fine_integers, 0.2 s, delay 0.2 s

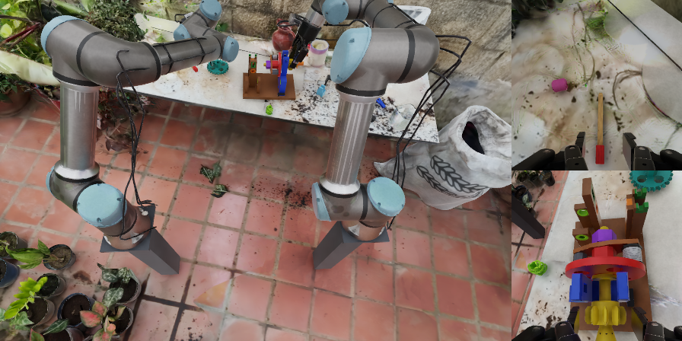R 629 -203 138, -15 36 -92, 99 -1 -17, 59. L 731 213 95, 33 35 -88, 64 -77 -7, 44. Camera -341 3 944, 49 -4 -87, -4 -100 2
62905,-20323,13788,-19917,-19029,-2014,5856,73132,21267,9473,-26743,-9427,-6448,4370

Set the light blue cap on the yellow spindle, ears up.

60792,-28237,14063,-24344,-16648,-941,4604,73134,21263,9480,-26752,-9422,-6449,4372
